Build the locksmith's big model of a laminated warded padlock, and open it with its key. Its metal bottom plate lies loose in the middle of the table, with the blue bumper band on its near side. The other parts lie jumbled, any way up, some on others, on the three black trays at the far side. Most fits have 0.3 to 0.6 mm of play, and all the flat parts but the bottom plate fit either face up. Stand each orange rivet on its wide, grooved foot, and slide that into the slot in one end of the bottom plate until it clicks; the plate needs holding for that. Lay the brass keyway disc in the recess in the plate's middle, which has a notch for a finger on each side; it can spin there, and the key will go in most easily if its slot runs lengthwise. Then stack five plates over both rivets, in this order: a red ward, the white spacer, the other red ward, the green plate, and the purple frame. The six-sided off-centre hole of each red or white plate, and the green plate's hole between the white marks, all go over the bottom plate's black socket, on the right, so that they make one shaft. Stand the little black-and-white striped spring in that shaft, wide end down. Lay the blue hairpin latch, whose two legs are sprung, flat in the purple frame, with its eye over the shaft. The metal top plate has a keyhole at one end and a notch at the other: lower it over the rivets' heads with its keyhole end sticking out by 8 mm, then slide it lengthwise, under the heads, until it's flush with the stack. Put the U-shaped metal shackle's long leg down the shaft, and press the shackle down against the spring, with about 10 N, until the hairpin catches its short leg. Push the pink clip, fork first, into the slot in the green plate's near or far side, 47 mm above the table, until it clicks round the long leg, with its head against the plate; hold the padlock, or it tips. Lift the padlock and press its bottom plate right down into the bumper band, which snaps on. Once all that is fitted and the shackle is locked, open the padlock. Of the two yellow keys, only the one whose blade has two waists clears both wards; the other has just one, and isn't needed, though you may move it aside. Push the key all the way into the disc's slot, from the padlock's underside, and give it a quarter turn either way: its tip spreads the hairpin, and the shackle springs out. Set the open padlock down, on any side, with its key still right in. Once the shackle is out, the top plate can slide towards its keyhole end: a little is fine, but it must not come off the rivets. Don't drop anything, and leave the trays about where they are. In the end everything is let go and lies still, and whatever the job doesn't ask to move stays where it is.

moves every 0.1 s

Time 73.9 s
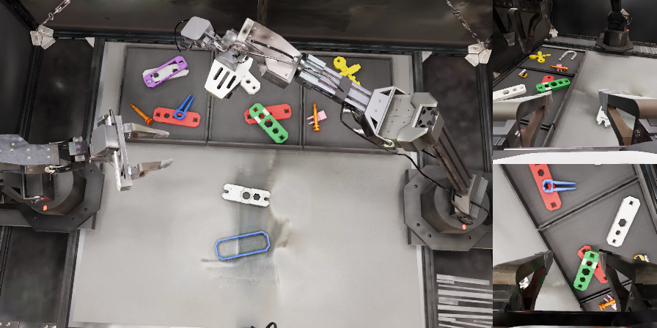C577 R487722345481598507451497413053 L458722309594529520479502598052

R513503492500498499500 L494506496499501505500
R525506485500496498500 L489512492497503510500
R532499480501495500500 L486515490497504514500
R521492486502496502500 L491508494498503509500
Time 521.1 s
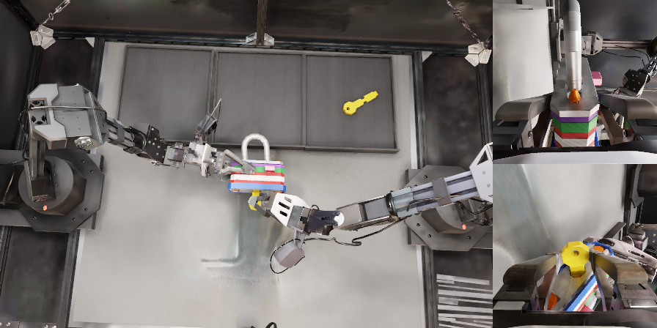C577 R503744283425562524559579482031 L503744299598503481497600499038

R503500498502498522490 L500500496
R503501498503498523490 L500500497
R502502498503498522490 L500501496
R503503498504498521490 L500501496
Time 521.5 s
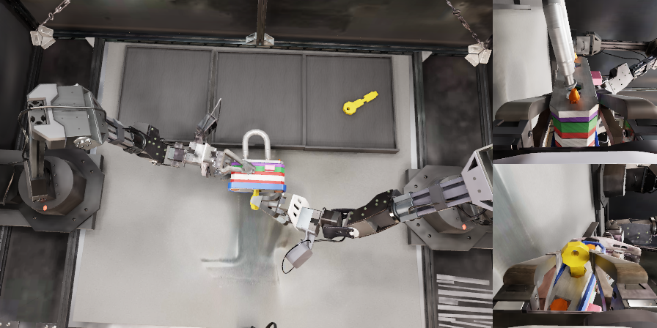C577 R503743283411539524535592484031 L503744299598502481498600499038

R503503499503499521490 L500502496
R502502499502500522490 L500501496
R503503499501500522490 L500501496
R504502499501501522490 L500501496
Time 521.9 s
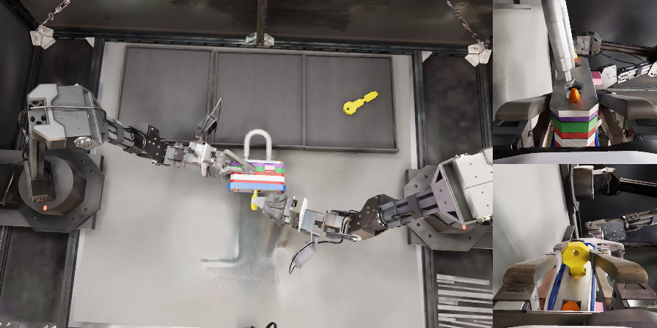C577 R502743283404513525510599487031 L503744299598502481498600499038

R504502499501501522490 L500502496
R505501500500501522490 L500502497
R505502500500501514490 L500502497
R504502500499501506490 L500501497
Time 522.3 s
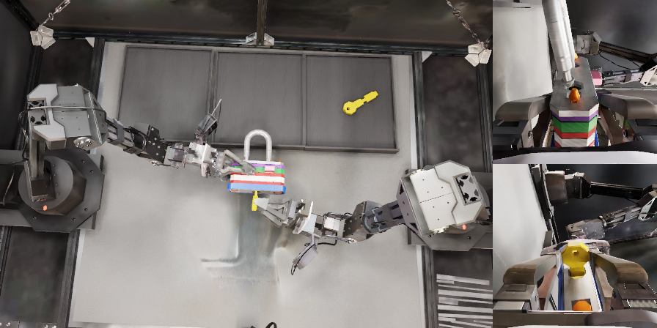C577 R502743283403491524488599489031 L503744298598502480498600499038

R504503502 L500501499
R504503502
R504503502 L499501498
R504503502 L500501499
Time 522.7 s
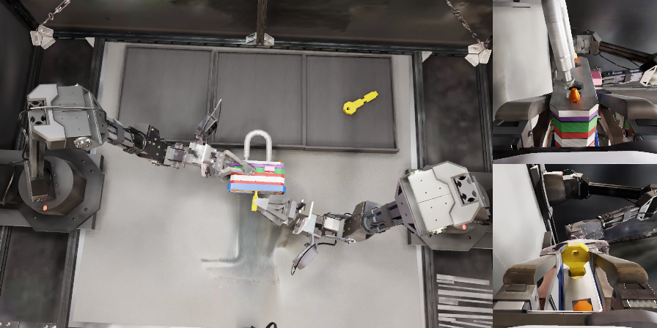C577 R502743283403490524487599489031 L503744298598502480498600499038

R503503502 L500501499
R503503501
R503503501
R503503500500501497490
R503503499500501495490
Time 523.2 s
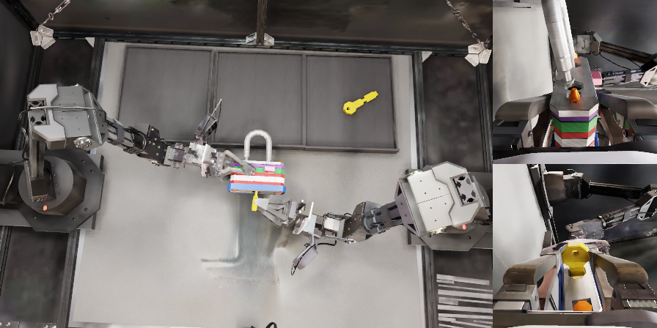C577 R502743283403491524488599489031 L503744298598502480498600500038

R504503499500501496518
R504501499499501498518
R504501498499500499516
R503501493 L499501508
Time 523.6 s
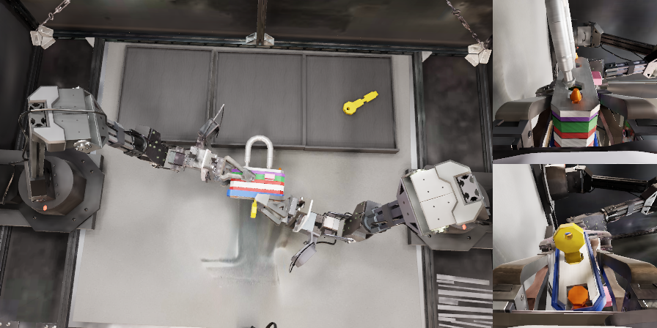C577 R503743284404493527490599489047 L503744294597502477498600500038

R503501492 L499501512500496500490
R503500492 L500501511500497500490
R502500493 L500500510
R501500494 L499501507
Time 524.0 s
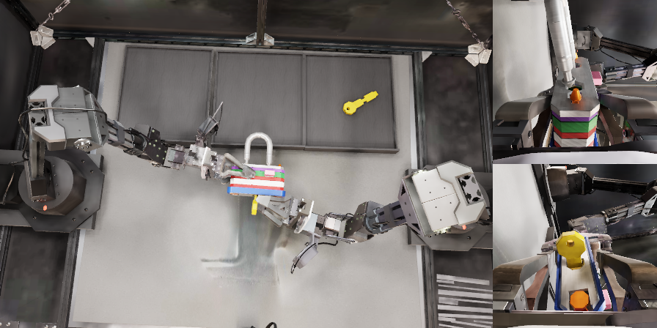C577 R503743283404494526490599489048 L503744297598502479498600500038

R501500496 L500499503
hold
hold
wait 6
R514501497500501495500
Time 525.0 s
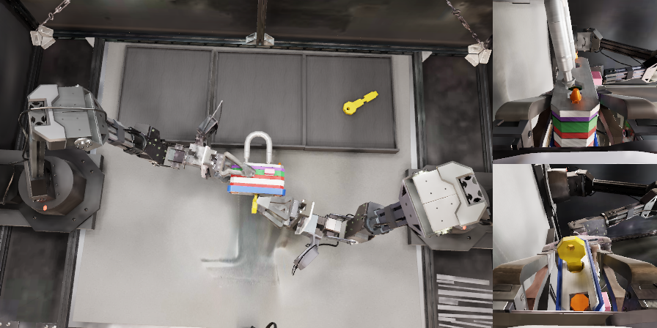C577 R504743283404495526491599488048 L503744297598502479498600500038

R529502495500501491500
R534502492501500489500
R537500496501500488500
R539497501501501487500
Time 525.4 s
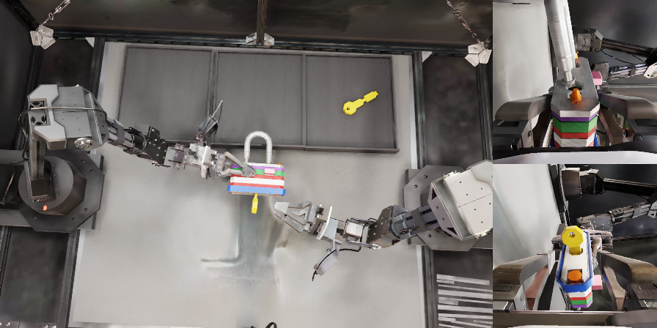C577 R516742280404507526503599487048 L503744297598502479498600500038

R537496503501501487500
R536494504500500487500
R536493507500500487500
R533494508500500488500
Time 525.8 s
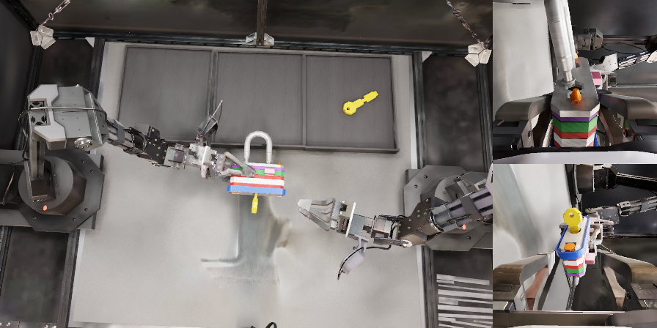C577 R528738281405520526517598486048 L503744297598502479498600500038

R522499505500500491500
R518500505501501492500
R517500504501500492500
R517500503501500493500
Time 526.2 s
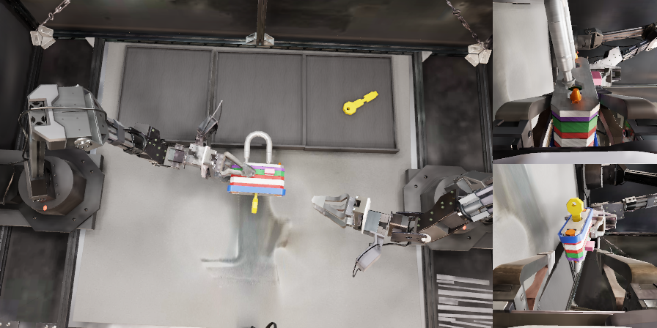C577 R535736282407527526524596486048 L503744297598502479498600500038

R514501503500500493500
R511503502501500494500
R509503501501500495500
R508503501501500495500
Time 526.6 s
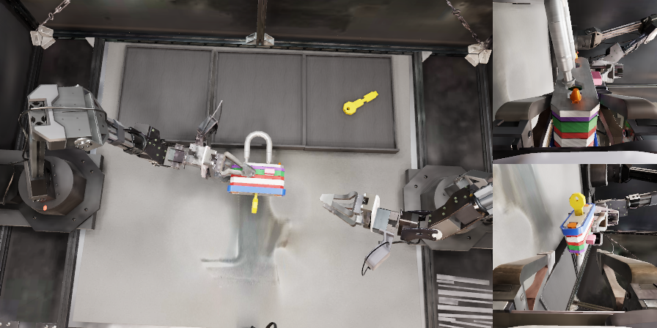C577 R540735282409532526529595485048 L503744297598502479498600500038

R507503501501500495500
R507503501501500495500
R506503500501499496500
R503504499501499497500
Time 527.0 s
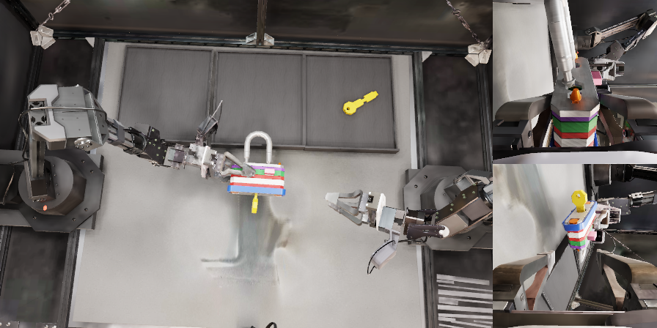C577 R542734283409534525531594484048 L503744297598502479498600500038

R501505499502499497500
R500506499502499497500
R499506499502500497500
R499506499502500497500
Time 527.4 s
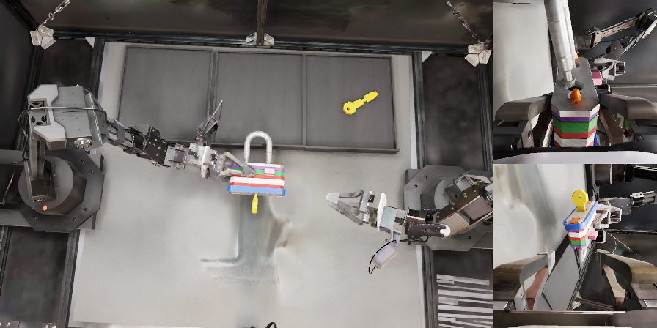C577 R543734283410535525532593484048 L503744297598502479498600500038

R499505499502499498500
R498503499
R498502499
hold
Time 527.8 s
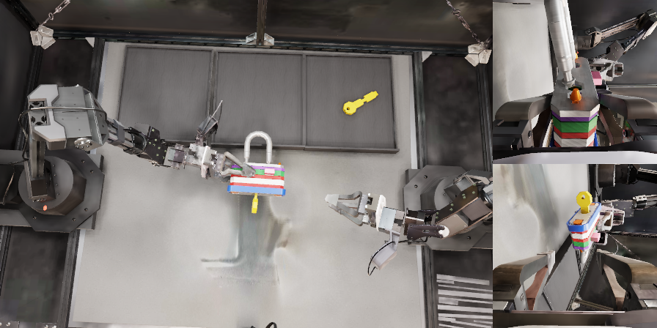C577 R542735282410536524534593486048 L503744297598502479498600500038

hold
hold
hold
hold
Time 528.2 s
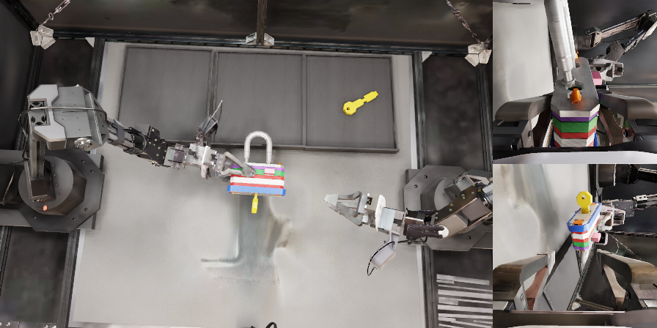C577 R542735282410536525533593486048 L503744297598502479498600500038

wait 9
L500501498504498507490
L499502496507496513490
L499503494509495518490
L499503490510496519490
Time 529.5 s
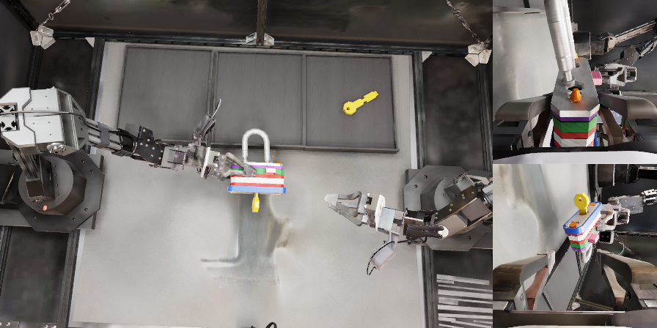C577 R542735282410536525533593486048 L503744297597519485482598508038

L498504490509496520490
L498504490509496521490
L499504491507495521490
L501503491505496522490
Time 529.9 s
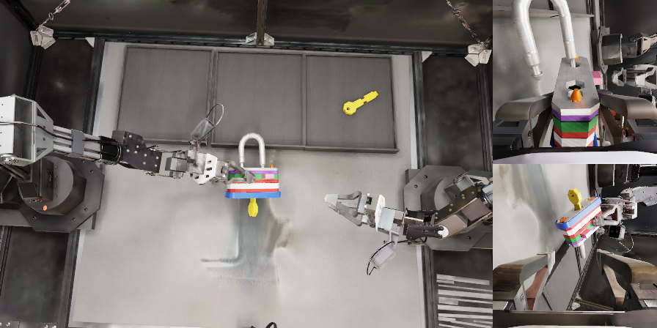C577 R542735282410536525533593486048 L500746295589544495457589516038

L503499491503496521490
L503498491502497521490
L503499490500497521490
L503499491498497522490
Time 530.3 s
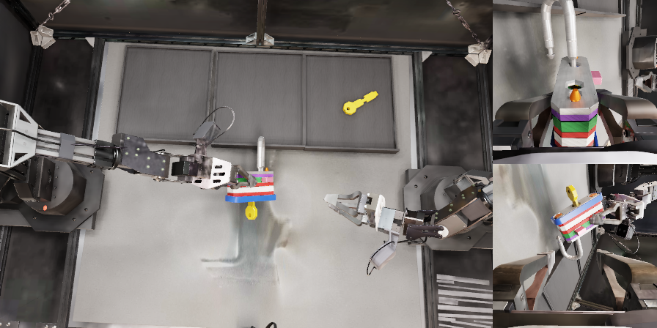C577 R542735282410536525533593486048 L499747294575567500434574515038

L503498491497498522490
L502498491496498521490
L502499491495499521490
L502503490494499522490
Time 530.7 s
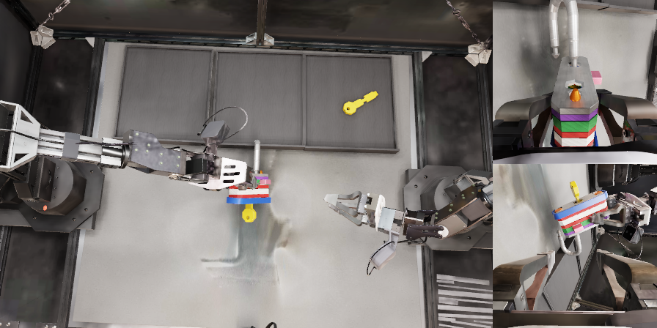C577 R542735282410536525533593486048 L498745292555583500417555508038

L502504490493500522490
L502504490492501522490
L502504492492501522490
L502503494491501522490
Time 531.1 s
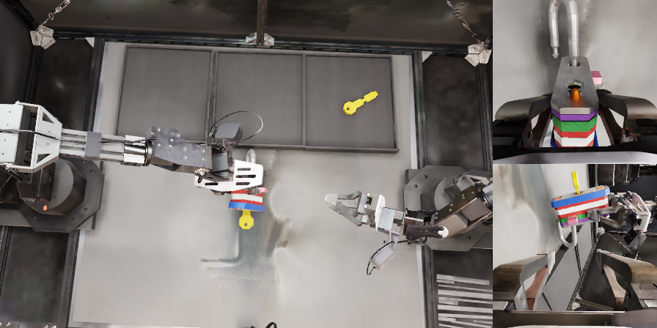C577 R542735282410536525533593486048 L498746288532595492405532505038

L500503496490501522490
L500503496490501521490
L500502496489502521490
L500502495489503521490
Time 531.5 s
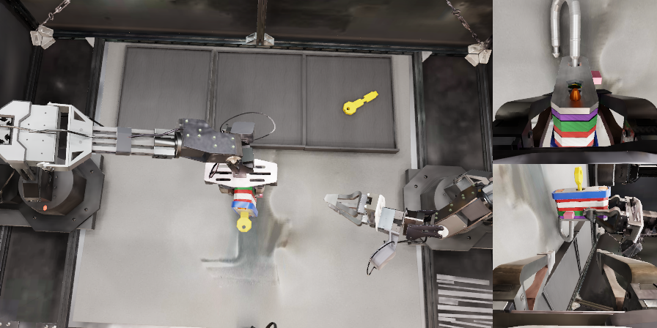C577 R542735282410536525533593486048 L497746287510598482401511504038

L500502496492502514490
L500502498496501507490
L501502498498501503490
L501502499
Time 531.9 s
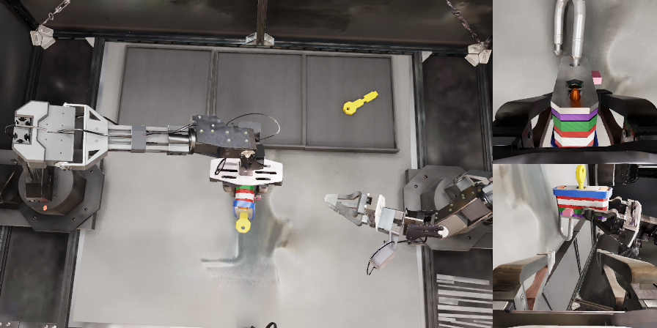C577 R542735282410536525533593486048 L497745286499597477400500506038

L501503499
L501502499
hold
hold
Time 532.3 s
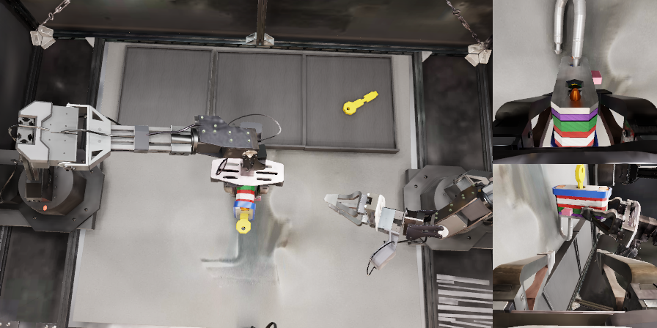C577 R542735282410536525533593486048 L497746286498597476400499506038

hold
hold
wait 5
L498504498501500499490
L497508498501499498490
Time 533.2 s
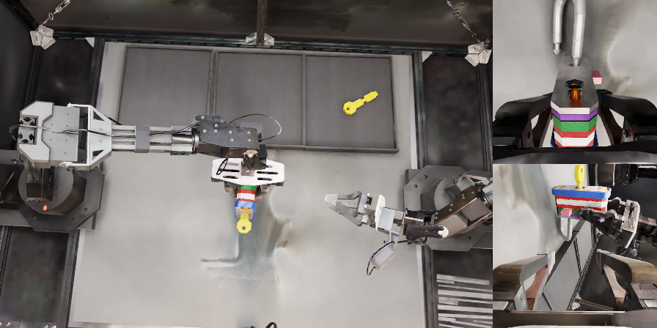C577 R542735282410536525533593486048 L497747286498597476400499506038

L493511498
L490510498
L492504497
L493501497
